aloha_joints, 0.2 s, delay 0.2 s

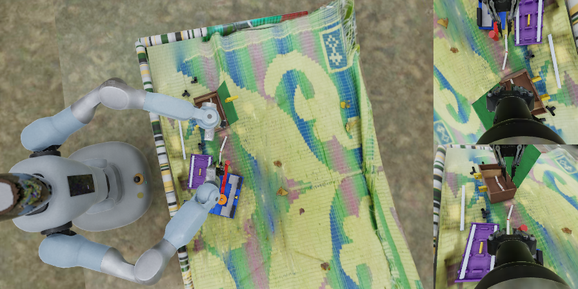R joints 38 65 -91 69 70 -24 -28, 651 -25 62, 27 44 -86, 94 -30 14, 22. L joints -46 -75 97 -49 -29 7 64, 699 155 118, 20 2 -98, -92 36 -18, 19. Camera 634 -57 1429, 2 9 -100, 97 -22 0
[-0.800, -1.305, 1.687, -0.853, -0.499, 0.118, 1.120, 0.18, 0.669, 1.130, -1.587, 1.203, 1.214, -0.417, -0.492, 0.21]

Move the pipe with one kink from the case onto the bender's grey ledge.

[-0.807, -1.172, 1.691, -0.956, -0.442, 0.387, 1.112, 0.19, 0.691, 1.144, -1.631, 1.200, 1.251, -0.395, -0.485, 0.22]
